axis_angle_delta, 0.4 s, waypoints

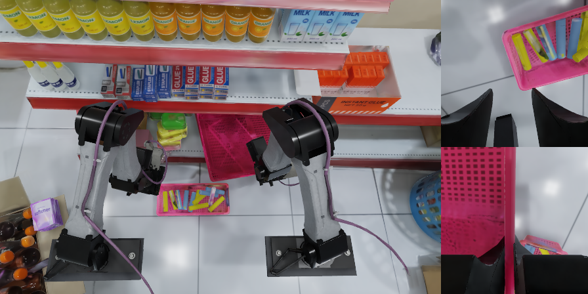R 272 -203 219, 26 -32 -91, -96 -19 -21, 5. L 230 198 172, 28 -15 -95, -25 -96 7, 44. Camera 9 -3 1184, 35 -5 -94, -2 -100 4

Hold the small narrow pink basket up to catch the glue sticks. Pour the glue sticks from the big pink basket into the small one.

right position: 5.3 0.2 -1.4; rotation: -0.65 -0.46 -0.61 12.9; gripper: 0.0
left position: -0.8 -4.9 -1.2; rotation: 0.64 -0.21 0.74 7.3; gripper: 3.8
